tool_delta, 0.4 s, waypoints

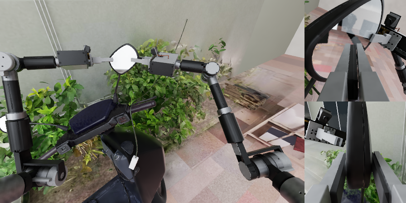R -67 200 569, -97 -4 25, 25 7 97, 20. L -166 196 552, 91 10 41, 41 -44 -80, 0. Base. Camera 1518, 0 58 81, 100 0 0

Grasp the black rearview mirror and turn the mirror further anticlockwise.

R500507500503500502497 L503500505500501500500 B500500500
